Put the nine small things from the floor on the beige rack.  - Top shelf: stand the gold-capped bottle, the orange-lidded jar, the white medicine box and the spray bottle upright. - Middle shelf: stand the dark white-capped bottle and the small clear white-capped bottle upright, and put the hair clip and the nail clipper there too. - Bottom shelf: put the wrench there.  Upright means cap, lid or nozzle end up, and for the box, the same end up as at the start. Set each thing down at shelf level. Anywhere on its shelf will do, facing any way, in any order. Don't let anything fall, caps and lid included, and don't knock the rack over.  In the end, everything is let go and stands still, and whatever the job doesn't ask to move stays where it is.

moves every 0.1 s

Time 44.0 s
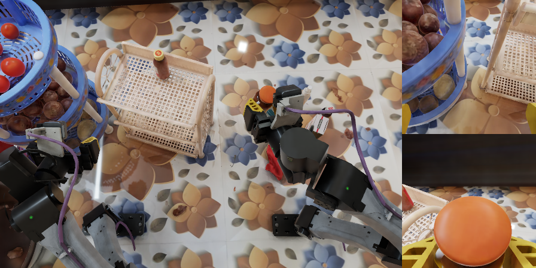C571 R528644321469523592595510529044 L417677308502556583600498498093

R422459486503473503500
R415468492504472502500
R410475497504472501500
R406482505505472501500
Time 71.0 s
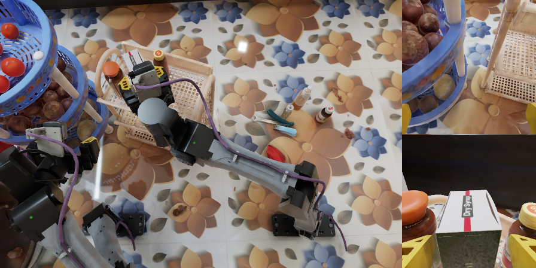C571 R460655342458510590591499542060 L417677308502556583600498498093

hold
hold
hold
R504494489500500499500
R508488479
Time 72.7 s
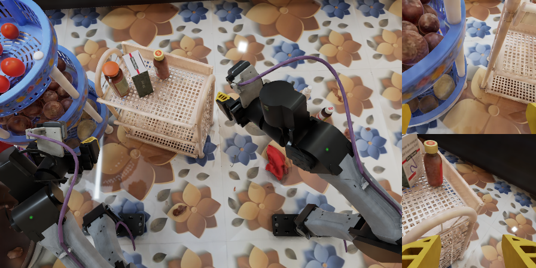C571 R517651330448545573575484564048 L417677308502556583600498498093

R565558473477472481500
R563557472477474485500
R559557470477476489500
R556556469478477492500
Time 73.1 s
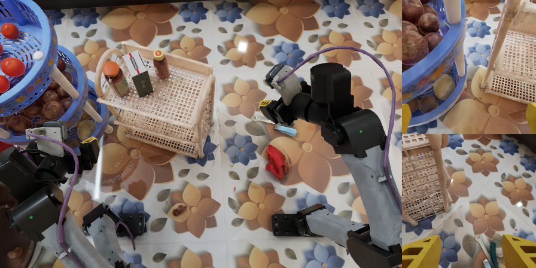C571 R543668332451567556566486574048 L417677308502556583600498498093

R553555469481477494500
R550554471483477496500
R547558475484476498500
R546559478486476499500
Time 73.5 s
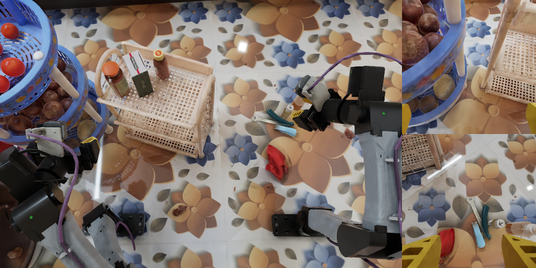C571 R567685331453578541557491582048 L417677308502556583600498498093

R543559479488475501500
R540557480491474503500
R530560485494475504500
R523563489494477505500
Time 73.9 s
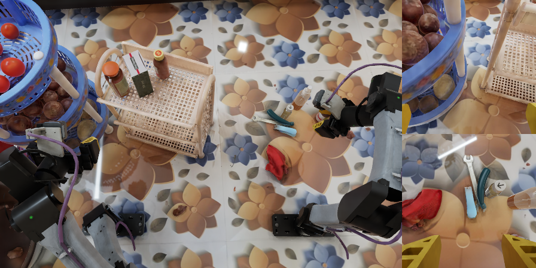C571 R587706331452584525543497590048 L417677308502556583600498498093

R508560495496481506500
R502556505499486505500
R494546507501490505500
R490538508501494504500
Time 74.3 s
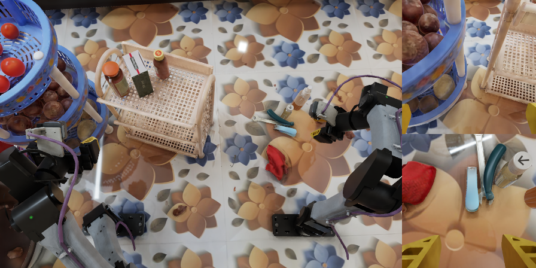C571 R591725333449584518532499595048 L417677308502556583600498498093

R487525505500496504500
R486516501499497505500
R484508497497497506500
R484504492496498506500
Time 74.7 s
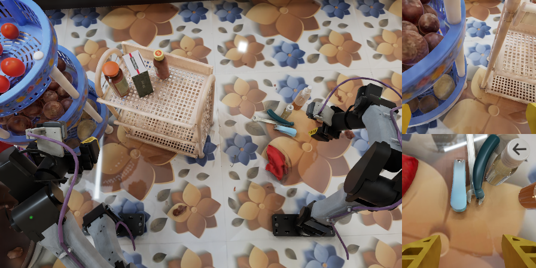C571 R592731337450584521530494595048 L417677308502556583600498498093

R483502489494498507500
R483501488494498507500
R482500487493498507500
R482500487493498507500
R482500487493498507500
R483500487493498507500
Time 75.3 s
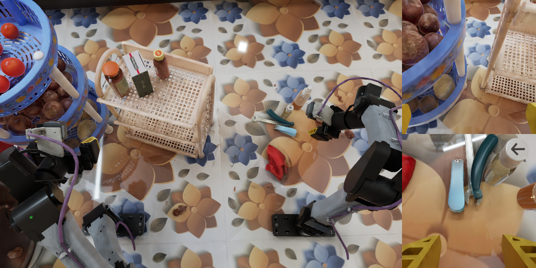C571 R592731337451584521530494595048 L417677308502556583600498498093

R483500487493498507500
R484500487493499507500
R486500487493499507500
R486500487493499507500
R486500487493499507500
R486499487494499507500
R486499487494499507500
R486499487494499507500
R487498487494499507500
R487498487494499507500
R487498487494499507500
R487498487494499507500
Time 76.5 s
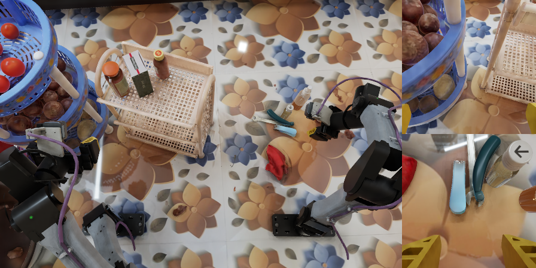C571 R591731337450584520529494595048 L417677308502556583600498498093

R487498487494499507500
R488499488494499506500
R491499490495500504500
R494500494497500503500
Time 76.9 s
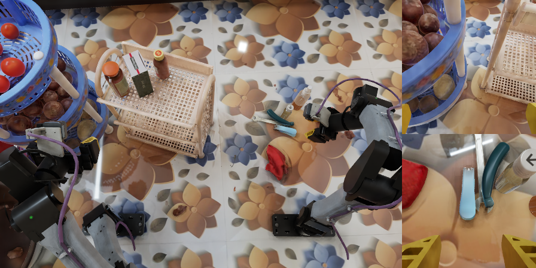C571 R588731335446583517529499596048 L417677308502556583600498498093

R496499496
R497499497
R498499497
R498499497
R497501497499503500500
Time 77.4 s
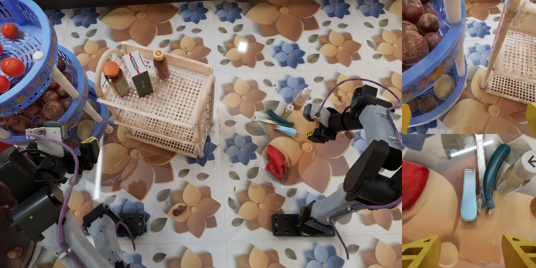C571 R588731335446582517529500596048 L417677308502556583600498498093

R495502497500505500500
R492510499501509500500
R492514505504514499500
R493516512507515497500
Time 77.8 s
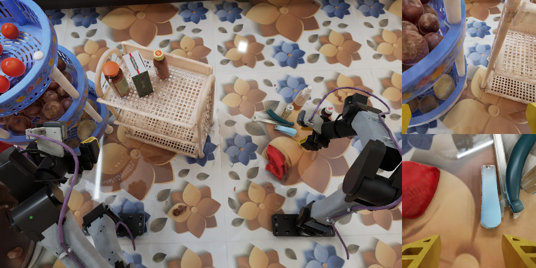C571 R583739329444582513534508594048 L417677308502556583600498498093

R494515519509515497500
R497515524509512497500
R498516524508510497500
R500511524508508497500
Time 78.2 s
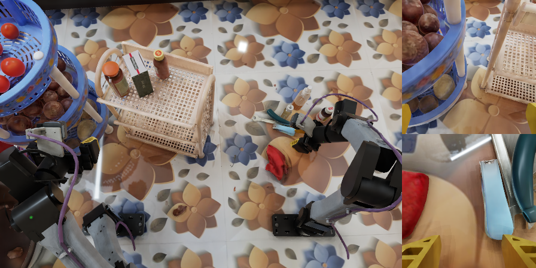C571 R580745331446582520542506591048 L417677308502556583600498498093

R500513519506506497500
R502509515504505497500
R504506512503504497500
R506501512503504497500
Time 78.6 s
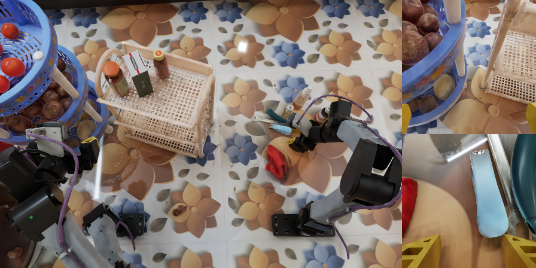C571 R579748332447582522544505590048 L417677308502556583600498498093

R506500511504503497500
R506500510503503497500
R506500510503503497500
R506500509503503497500
R506500509503503497500
R506500509503502497500
R506500509503502497500
R506500509503502497500
R506500510503502497500
R506500509503502497500
R506500509503502497500
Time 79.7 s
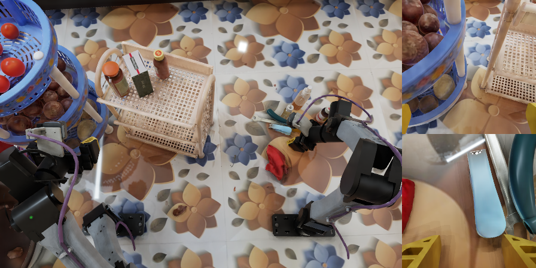C571 R579748333447582522544504590048 L417677308502556583600498498093

R505499508503502497500
R505499508502502497500
R505500507502502497500
R505500507502502497500
R505499508502502497500
R505499507502502497500
R505499507502502497500
R505499508503502497500
R505500508503502497500
R505499508502502497500
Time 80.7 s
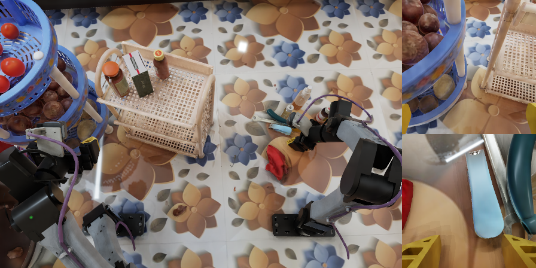C571 R579748333447582523544504590048 L417677308502556583600498498093

R505500507502502497500
R505500507502502497500
R505500507502502497500
R505500507502502497500
R505500507502502497500
R505500507502502497500
R505499506502502497500
R505500506502502497500
R505500506502502498500
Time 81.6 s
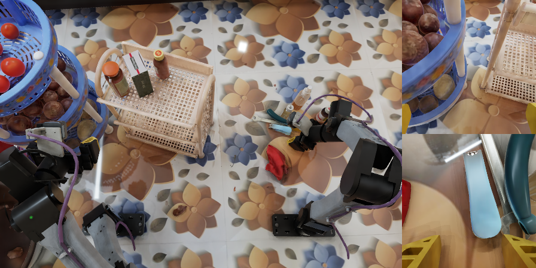C571 R579748334447582524545503589048 L417677308502556583600498498093

R504500505501502498500
R504500504501502498500
R504500504501502498500
R502500506501501498500
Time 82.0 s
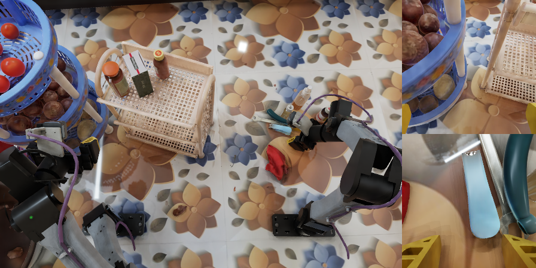C571 R579748334447581524545503589048 L417677308502556583600498498093

R499500507501501498500
R496500508501501498500
R495499510502502497500
R496499511502502497500
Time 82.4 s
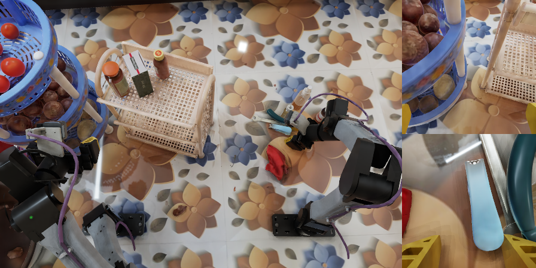C571 R576748334447582523544504589048 L417677308502556583600498498093

R496499511502502497500
R500499510502502497500
R503499508502502498500
R505499507502502498500
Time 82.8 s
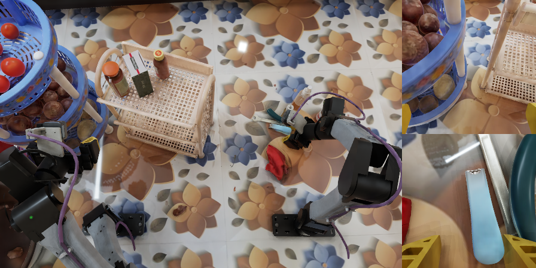C571 R575748335447582523544504589048 L417677308502556583600498498093

R505499507502502498500
R505499507502502498500
R505499507502502498500
R505499507502502497500
R505499507502502497500
R505499507502502498500
R504499506
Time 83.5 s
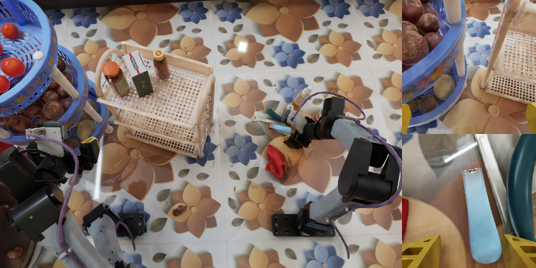C571 R575748336448582524545503589048 L417677308502556583600498498093

R504499506
R503499505
R503499505
R503499505
R503499505
R503499504
R503499504
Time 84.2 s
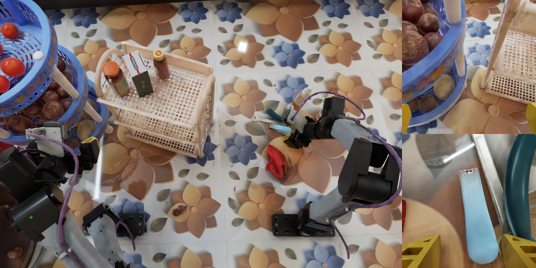C571 R575748336448582524546503589048 L417677308502556583600498498093

R503499503
R502499503
R502499503
R502499503
R502499503
R502499503
R502499502
R502499502
R501499502501500499495
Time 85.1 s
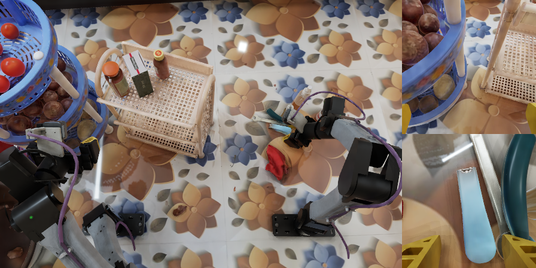C571 R576748336449582525546502589047 L417677308502556583600498498093

R501499502501500499495
R501499502500500500490
R501499501500500500490
R500498501500500500490
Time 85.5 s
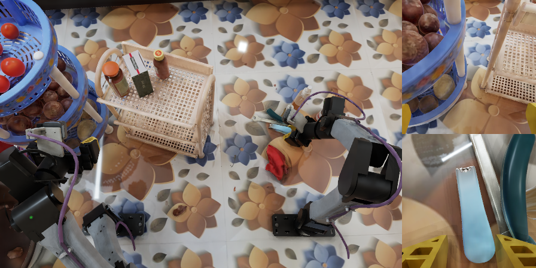C571 R576748337449582525546502589035 L417677308502556583600498498093

R500498501500500500490
R500498501500500500490
R500498501500500500490
R500498501500500500490
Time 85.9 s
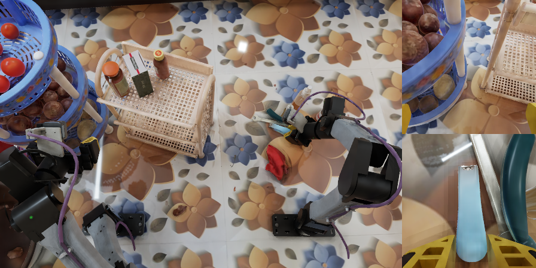C571 R576748337449582525546502589022 L417677308502556583600498498093

R500498501500500500490
R500498501500500500495
R501498501500500500495
R500486502501500500495
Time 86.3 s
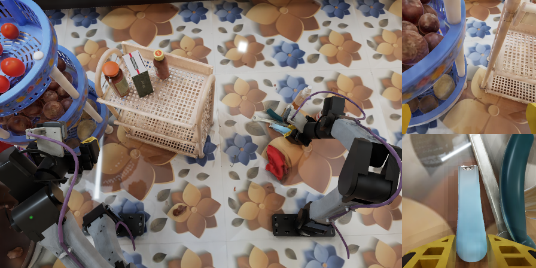C571 R576748337450583525546501589022 L417677308502556583600498498093

R500474503502500500505
R495456496503499500500 L501497500
R490439489504498500500 L501493499500499500500
R476430474506495499500 L502485498500498500500
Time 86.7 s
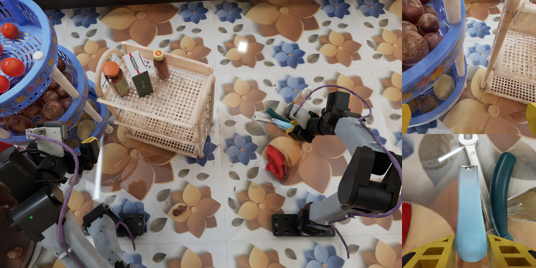C571 R575737338451582529546496589022 L418676308502556583600499498093

R465431461507493498500 L503477497500496500500
R453442448508491497500 L504470496499494500500
R449454441509491496500 L503469494498492499500
R447468435509491494500 L501468493497490498500
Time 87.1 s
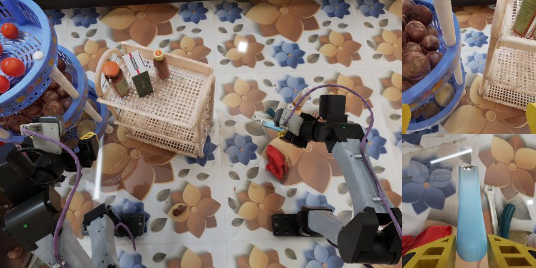C571 R559716326450579535533479592022 L421665307501553585600501498093

R448475435510493493500 L498469492496489497500
R449478442512496492500 L498470492495488497500
R451479450514500492500 L497472492495488497500
R452481462516505492500 L497477492495488498500
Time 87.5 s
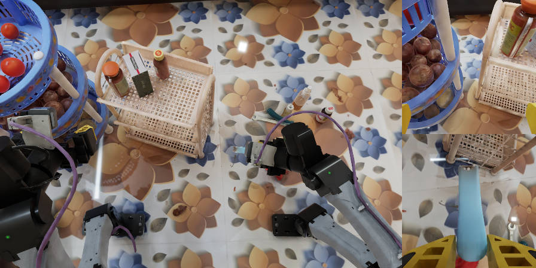C571 R536707303448578536512464593022 L423652306499552585600499502093

R452481473519510492500 L494481491495487498500
R447474488524516495500 L493488492495488499500
R440463500530519498500 L491492494495488499500
R432458509534523501500 L490499495495490500500
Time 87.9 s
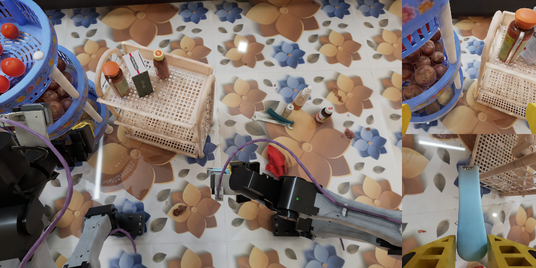C571 R516705290459578548501448585022 L424646304495554584600498507093

R428456512537524504500 L490502497496492500500
R425453515541525507500 L490503497497493500500
R425454516543525508500 L493502498498495500500
R431458519543525506500 L493501499499495501500
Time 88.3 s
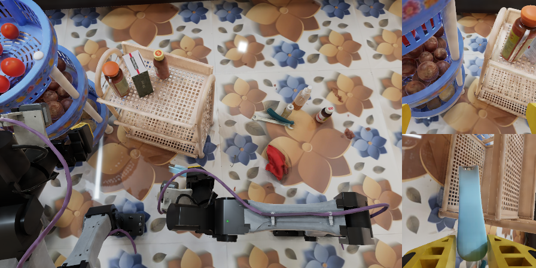C571 R487700290471558576508422562022 L424646304494556583600498509093

R440462521543525504500 L494500499499496501500
R461467526537524501500 L494500499499496501500
R477471528532523498500 L494500499499496501500
R495475530525520496500 L495500499499496501500
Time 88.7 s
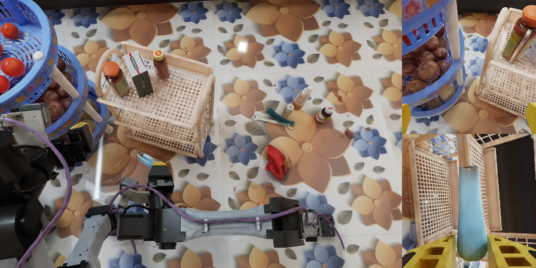C571 R467696294486533593520409536022 L423647304493556583599498510093

R505478531520517495500 L494500499499496501500
R516484531515514494500 L494500499499496501500
R519486530512511494500 L495500499499496501500
R516488521510508495500 L495500500499497501500
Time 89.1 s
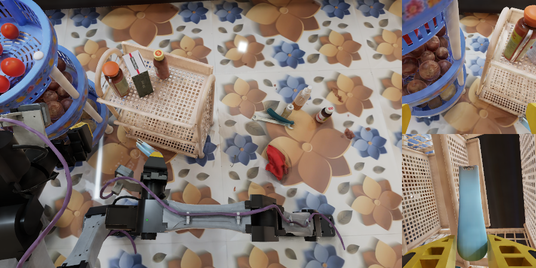C571 R467694301497526596522406526022 L423647304492556583599498511093

R512489513509505496500 L495500500499497501500
R508489508508503496500 L495500499499497501500
R507491507508502496500 L496500500
R507491507508502496500 L495500500
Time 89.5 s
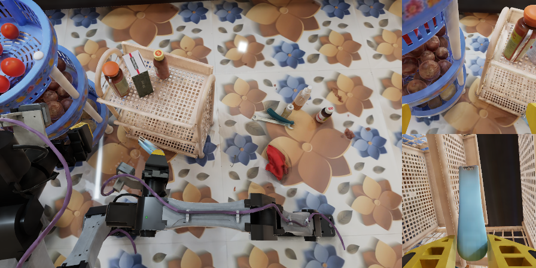C571 R468694302499526597522406525022 L423647304492556582599498511093

R506491507508502496500 L495500500499497501500
R506491507508502496500 L495500500
R507491507508502496500 L496500500
R506491507508502496500 L496500500
R507491507508502496500 L495500500
R507491507508502496500 L495500500500497501500
R507491507508502496500 L495500500499497501500
R506491507508502496500 L496500500
R507491507508502496500 L496500500
R506492507507502497500 L495500500499497501500
R506493507506502497500 L495500500500497501500
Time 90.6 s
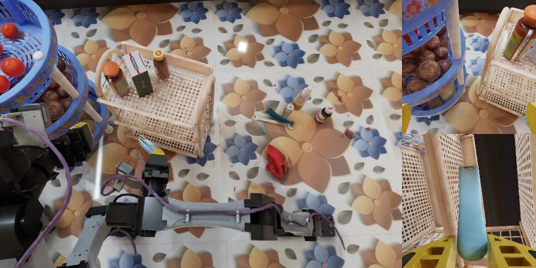C571 R468693302499524597522405524022 L423647304492556582599498511093

R506494507506502497500 L495500500499497501500
R506494506506502497500 L496500500
R506494506506502497500 L496500500
R506494506506502497500 L495500500499497501500
R506494506506502497500 L495500500500497501500
R506494506506502497500 L495500500499497501500
R505496506505502497500 L495500500
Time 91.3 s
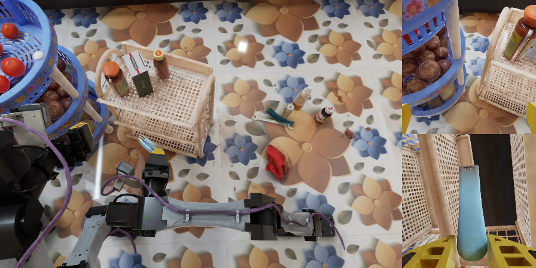C571 R469692303500521598521404521022 L423647304492556582599498511093

R505498505503502497500 L496500500
R503500503 L496500500
L496500500
L495500500499497501500
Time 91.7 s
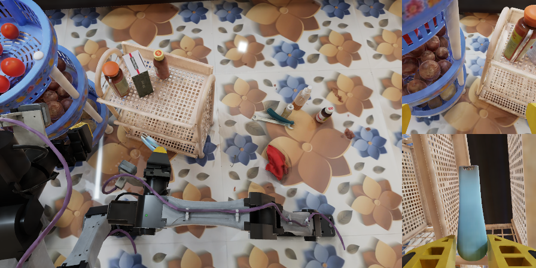C571 R470691304502519598519404519022 L423647304492556582599498511093

L495500500500497501500
R498499501 L495500500499497501500
R498498501 L495500500
R499498501 L496500500
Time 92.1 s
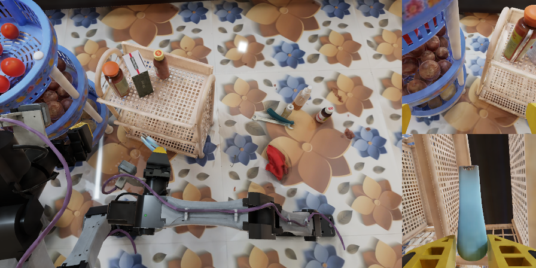C571 R470692304502519598519403518022 L423647304492556582599498511093

R499498501 L496500500
R499498500 L496500500
R502498506500501499500 L495500500500497501500
R504498512500502498500 L495500500499497501500
R509498522500504493500 L495500500499497501500
R513499530500505489500 L496500500
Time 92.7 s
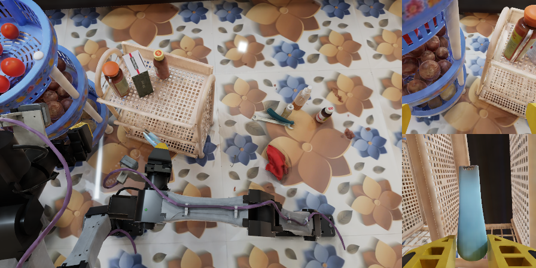C571 R472692308506519598516403518022 L423647304492556582599498511093

R515498532500506488500 L495500500
R515498531500506488500 L495500500500497501500
R514501529498505491500 L495500500500497501500
R514504528495505492500 L496500500
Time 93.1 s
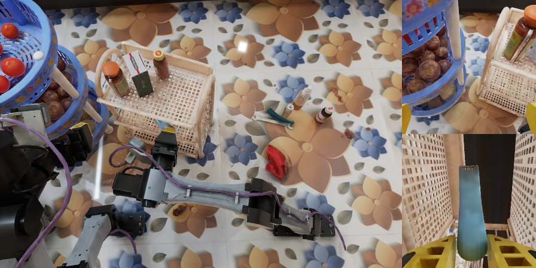C571 R478691319515518597508402517022 L423647304492556582599498511093

R514509529493505495500 L496500500
R514513529490506497500 L495500500
R511519527487505501500 L495500500499497501500
R507523525484504504500 L495500500499497501500
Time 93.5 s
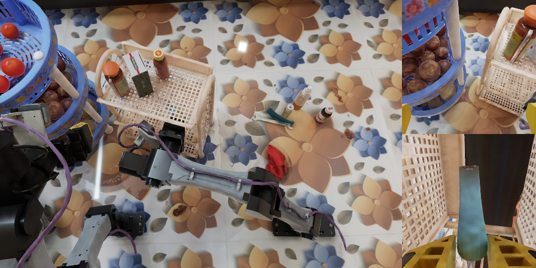C571 R484693329525523594506403522022 L423647304492556582599498511093

R503524518484502505500 L496500500
R499523513484501506500 L495500500
R495521508486499506500 L495500500500497501500
R493519505487498506500 L495500500499497501500
